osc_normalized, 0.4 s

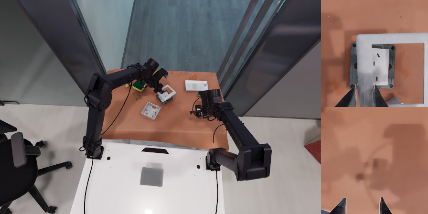R 260 -236 126, 40 16 -90, 24 -97 -7, 34. L 393 5 103, 16 -43 -89, -74 -65 18, 16. Camera -177 -40 979, 46 3 -89, 9 -100 1

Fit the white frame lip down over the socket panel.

[0.009, -0.001, 0.004, -0.011, -0.010, -0.001, 0.19, 0.061, 0.007, -0.126, 0.246, -0.098, -0.088, 0.95]
